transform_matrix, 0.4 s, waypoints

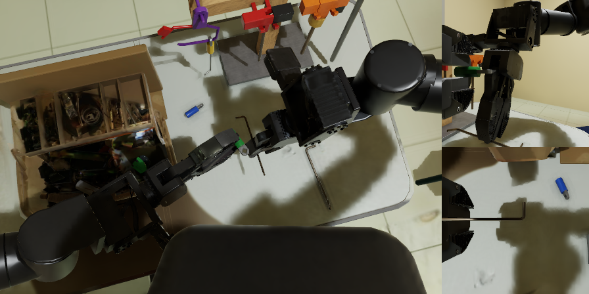R 295 -92 82, -1 30 -95, 7 -95 -30, 4. L 296 -27 204, 36 -93 -9, -9 6 -99, 15. Camera 156 24 780, 23 -5 -97, -23 -97 0
right matrix: 0.998 0.067 -0.012 0.295 0.068 -0.951 0.303 -0.092 0.009 -0.303 -0.953 0.082; gripper: 0.004
left matrix: -0.927 -0.089 0.363 0.296 -0.369 0.057 -0.928 -0.027 0.062 -0.994 -0.086 0.204; gripper: 0.015

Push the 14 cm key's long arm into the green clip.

right matrix: 0.965 0.215 -0.151 0.360 0.263 -0.804 0.533 -0.057 -0.007 -0.554 -0.833 0.165; gripper: 0.000
left matrix: -0.927 -0.089 0.364 0.296 -0.369 0.058 -0.928 -0.027 0.062 -0.994 -0.087 0.204; gripper: 0.000
